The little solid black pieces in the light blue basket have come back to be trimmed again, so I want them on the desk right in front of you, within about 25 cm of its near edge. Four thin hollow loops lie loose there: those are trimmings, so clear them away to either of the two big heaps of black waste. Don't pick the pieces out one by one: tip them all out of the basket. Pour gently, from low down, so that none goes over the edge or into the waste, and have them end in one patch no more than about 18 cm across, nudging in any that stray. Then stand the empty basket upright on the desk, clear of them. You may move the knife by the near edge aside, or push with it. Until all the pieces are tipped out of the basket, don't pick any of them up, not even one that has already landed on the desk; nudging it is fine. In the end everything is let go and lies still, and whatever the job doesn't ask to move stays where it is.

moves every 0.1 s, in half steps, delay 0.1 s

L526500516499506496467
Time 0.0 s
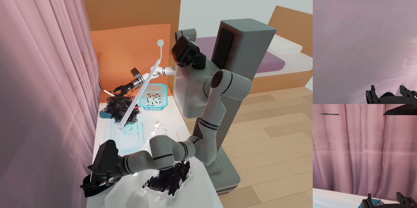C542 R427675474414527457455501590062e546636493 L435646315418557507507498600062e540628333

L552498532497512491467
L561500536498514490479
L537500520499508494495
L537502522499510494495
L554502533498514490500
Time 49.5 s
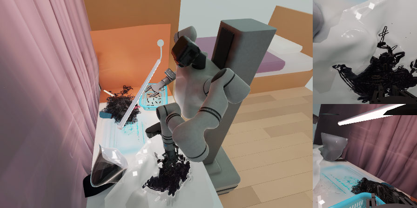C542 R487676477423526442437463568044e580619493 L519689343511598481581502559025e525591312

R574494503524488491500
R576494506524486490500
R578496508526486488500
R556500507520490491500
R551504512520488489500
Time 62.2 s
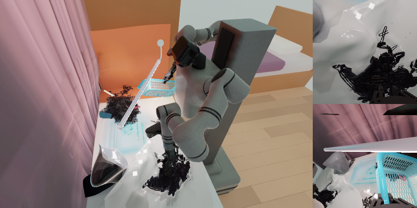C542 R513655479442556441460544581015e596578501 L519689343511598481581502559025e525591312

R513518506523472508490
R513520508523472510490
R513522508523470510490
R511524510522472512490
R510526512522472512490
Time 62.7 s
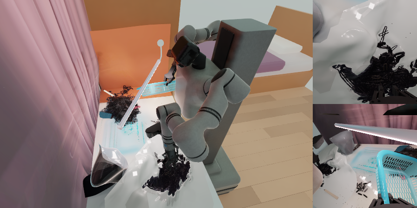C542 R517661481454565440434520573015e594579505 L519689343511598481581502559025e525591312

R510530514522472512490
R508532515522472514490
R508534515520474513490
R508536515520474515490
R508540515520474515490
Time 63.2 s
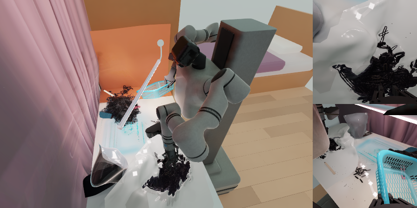C542 R520669485460572443416497554015e592584507 L519689343511598481581502559025e525591312

R508542515520474515490
R506546515520474517490
R504548515520476517490
R502550516517476519490
R499552520517476519490
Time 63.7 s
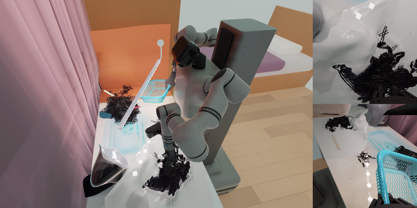C542 R522681490462576447408474529015e591591507 L519689343511598481581502559025e525591312

R497548518516478517490
R494538513512482514490
R494532511508486511490
R495522507505492509490
R498518502
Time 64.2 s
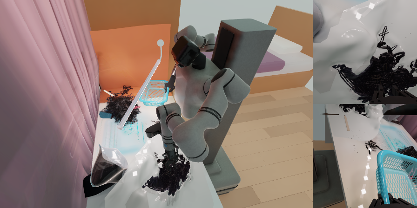C542 R521690494461577450409461511015e588598506 L519689343511598481581502559025e525591312

R498518500500498502490
R498518500502496502490
R498516500
R500516500
R498510500502498502490
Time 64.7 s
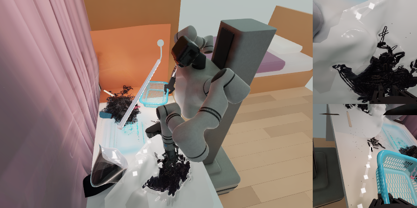C542 R521694495461577449409460510015e587601506 L519689343511598481581502559025e525591312

R498510498
R500512500
R500508500
R498504498
hold
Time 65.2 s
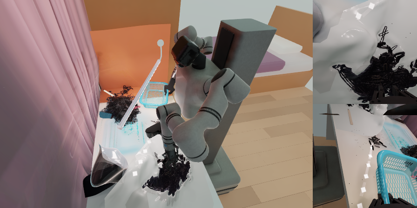C542 R521696495461577450409459509015e586602506 L519689343511598481581502559025e525591312

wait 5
R502502500500500498523
R502502500500500498523
R500498500500500500518
R500496502
R512472500
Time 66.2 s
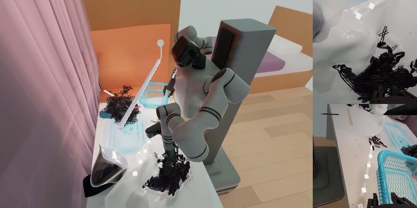C542 R521696494461577449409460509036e588600505 L519689343511598481581502559025e525591312

R522448499
R535422493
R543404484
R532442491
R514486502
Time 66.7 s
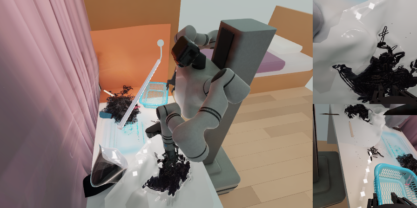C542 R528679491461577449409459509036e594591502 L519689343511598481581502559025e525591312

R501498504
hold
hold
hold
hold
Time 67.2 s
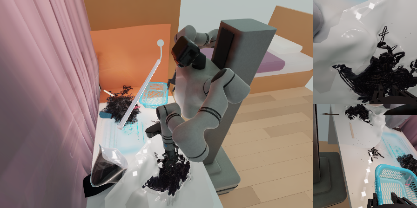C542 R528679491461577449409459509036e594589501 L519689343511598481581502559025e525591312

hold
hold
hold
hold
hold
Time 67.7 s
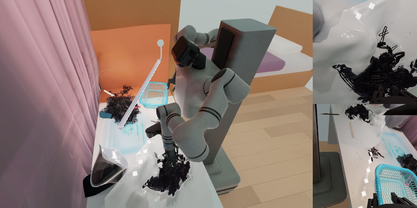C542 R528679491461577449409459509036e594589501 L519689343511598481581502559025e525591312

hold
hold
hold
hold
hold
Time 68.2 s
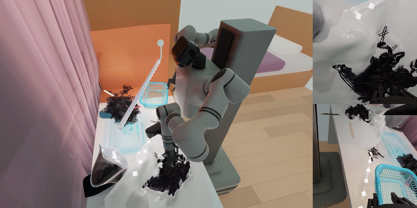C542 R528679491461577449409459509036e594589501 L519689343511598481581502559025e525591312

done
